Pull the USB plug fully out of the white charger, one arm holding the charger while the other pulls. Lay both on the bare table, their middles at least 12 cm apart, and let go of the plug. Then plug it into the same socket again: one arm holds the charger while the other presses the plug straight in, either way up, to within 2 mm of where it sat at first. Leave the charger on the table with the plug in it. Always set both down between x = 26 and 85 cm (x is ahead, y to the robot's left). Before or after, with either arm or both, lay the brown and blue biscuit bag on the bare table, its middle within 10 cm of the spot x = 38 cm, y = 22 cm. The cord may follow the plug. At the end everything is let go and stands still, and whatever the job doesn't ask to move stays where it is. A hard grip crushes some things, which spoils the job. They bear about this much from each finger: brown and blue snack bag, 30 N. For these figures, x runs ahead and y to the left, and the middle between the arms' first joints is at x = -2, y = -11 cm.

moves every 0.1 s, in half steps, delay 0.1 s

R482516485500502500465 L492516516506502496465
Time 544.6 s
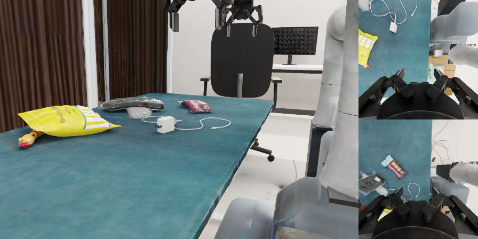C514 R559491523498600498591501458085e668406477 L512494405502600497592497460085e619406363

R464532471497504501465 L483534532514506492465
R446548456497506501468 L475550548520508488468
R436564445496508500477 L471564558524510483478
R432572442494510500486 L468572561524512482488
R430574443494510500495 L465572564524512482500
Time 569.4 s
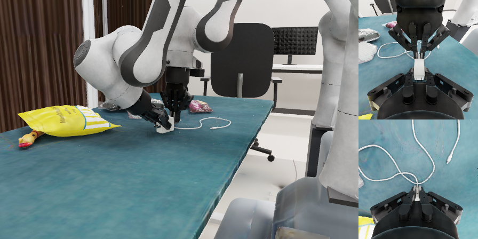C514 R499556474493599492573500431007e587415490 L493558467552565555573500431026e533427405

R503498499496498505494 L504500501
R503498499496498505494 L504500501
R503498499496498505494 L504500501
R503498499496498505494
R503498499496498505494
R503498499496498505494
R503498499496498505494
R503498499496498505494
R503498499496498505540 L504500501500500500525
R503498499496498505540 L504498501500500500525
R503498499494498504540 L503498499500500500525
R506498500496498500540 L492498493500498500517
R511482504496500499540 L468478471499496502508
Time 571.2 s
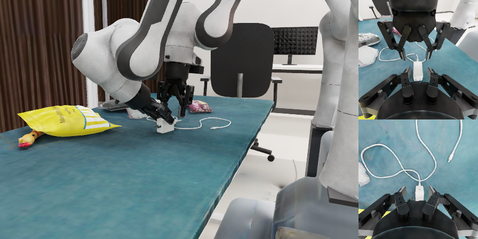C514 R497550475488599490573502432075e590413491 L491551463554564555572500430051e535424402

R544438543502486494510 L459434396492486503500
R547450550503484493500 L476444390492484503500
R549466557503480493500 L489452384492482503500
R548478559501478492500 L495456380492480503500
R547486561501476492500 L498458379490480505500
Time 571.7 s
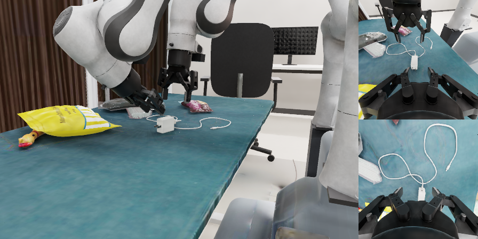C514 R500543483489599492579503439085e597409493 L487543450549567556576499435051e540418396

R545490560500476494500 L498458379489478506500
R543492560502476494500 L497458381489478506500
R544490558502474494500 L497458381488478508500
R542490557502474494500 L497460381488476508500
R542490559503474493500 L495462380488476508500
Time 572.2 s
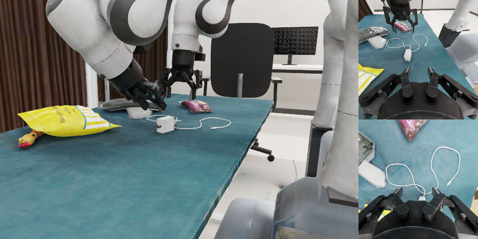C514 R504544496491599492588504453085e599408496 L488537431543570557583496444051e548411387

R543490560503476493500 L497462381488476508500
R543490562503476493500 L497462381487476510500
R544490564503474493500 L496462383487476510500
R544490564503474493500 L498462383487476510500
R544490564505474493500 L498462383488476508500
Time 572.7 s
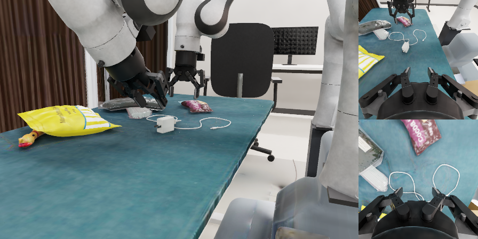C514 R507544506493599493594504465085e600408499 L489533416535574558588495452051e555406381

R542490563505474493500 L498462383488476508500
R542490563505474493500 L498464383488476508500
R544490564505474493500 L498464383488476508500
R544490564505474493500 L500464384488476508500
R544490564505472493500 L500464384488476508500
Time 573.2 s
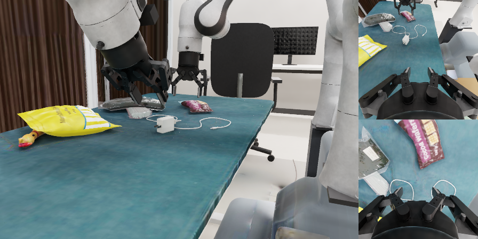C514 R510545517494600494598505479085e600408502 L489527399528578557592494462051e564402375

R544490564505472491500 L500464384489476511500
R544492564505472491500 L502464385489476511500
R542492563505474491500 L502464383488476508500
R539492565505474493500 L504464384488476508500
R539492565503474493500 L504464386488476508500
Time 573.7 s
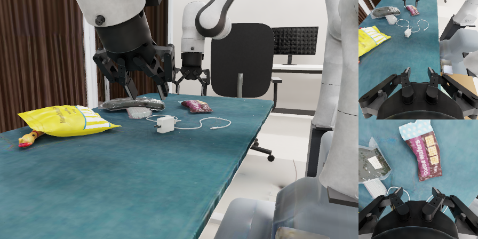C514 R514545529495600496600504496085e602408505 L490521380519582555596495474051e572400370

R539492565503474493500 L504464386488476508500
R537494564503474493500 L505464386488476508500
R535494565505474491500 L505466386488478508500
R528494545503480493500 L504474412493482508500
R525494542503482493500 L504474418493482506500
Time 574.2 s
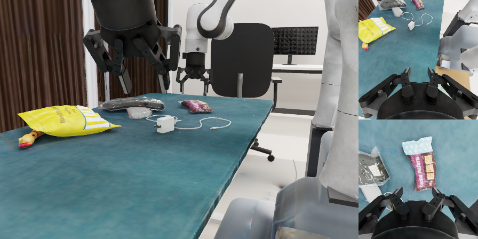C514 R518545539496600498599504509085e603408507 L490517365512585552599497483051e578400367

R522496538501482492500 L502476422492484505500
R521496540501482492500 L502478422492484503500
R519496533501486492500 L501480432492486503500
R518498531501488492500 L499480435494488504500
R518500526501490492500 L499480442494488504500
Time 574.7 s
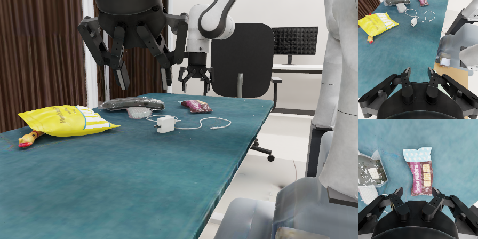C514 R520545545496600499598504518085e603408508 L491515356507586550599498489051e582399366

R517500524501490492500 L499480442494490504500
R515500523501492492500 L498482444494490504500
R515500523501492492500 L499482446494490504500
R515500523501492492500 L499482446495490502500
R515500523501494492500 L501482447495490502500
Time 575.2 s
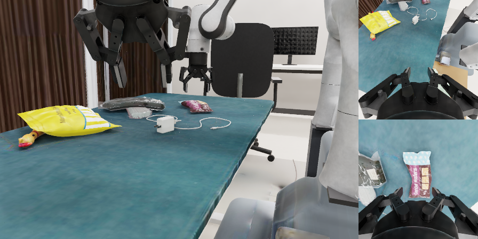C514 R521545548497600500597503523085e603408509 L491513352505587549600499492051e583399365

R514500520500494494500 L501482449495490502500
R512500518498496493500 L500484455495492502500
R512500513498496493500 L503486460497492503500
R511500511498496493500 L501486464497492503500
R510500508498498493500 L502488467497492503500
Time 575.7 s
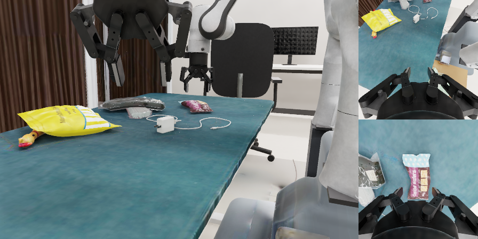C514 R522545550497600500597503525085e603408510 L491513350504587549600499494051e583399365

R510498508498498493500 L502488467497494503500
R510498508498498493500 L502488467497494503500
R510498508498498493500 L502488467497494503500
R510498508498498493500 L502488467497494503500
R510498506498498493500 L502488467497494503500
R510498506498498493500 L502490467497494501500
R508498507500500494500 L501490470497494501500
R508500507 L501492481
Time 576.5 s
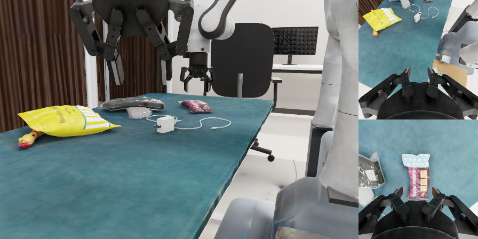C514 R522545550498600500597502525085e603408510 L491512347503588548600499495051e584399365

R509500505 L500496489
R509500505 L498496493
R509500505 L500498494
R509500505 L500498494
R509500505 L500498494
R507498505 L500498494
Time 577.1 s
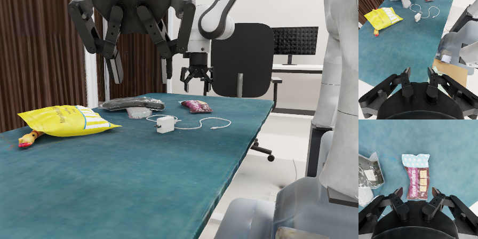C514 R522545550499600500597501526085e603408510 L491511346502588548600500496051e584399365

R503498503 L500498494
L498498493
L498498493
L500498496
hold
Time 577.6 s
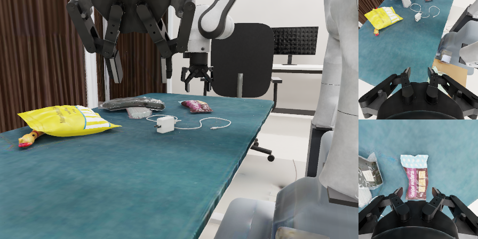C514 R523545551500600500597500526085e603408510 L491511346502588547600500496051e584399365

hold
hold
R498522506500496500500
R499540513500494500500
R499540513500494500500
